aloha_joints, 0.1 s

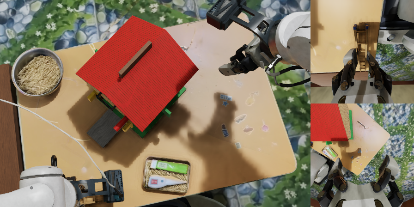R joints 8 -25 -11 -115 1 10 65, 429 -200 232, 32 27 -91, 65 -76 0, 112. L joints 62 -35 -12 -124 55 -21 -69, 197 182 18, -1 -8 -100, -100 0 1, 26. Camera 164 8 949, 25 -4 -97, -14 -99 0
[1.075, -0.607, -0.208, -2.169, 0.954, -0.370, -1.206, 0.21, 0.142, -0.435, -0.191, -2.000, 0.017, 0.172, 1.131, 0.89]

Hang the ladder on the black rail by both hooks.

[1.041, -0.567, -0.242, -2.254, 0.877, -0.363, -1.266, 0.12, 0.142, -0.435, -0.191, -2.000, 0.017, 0.172, 1.131, 0.89]
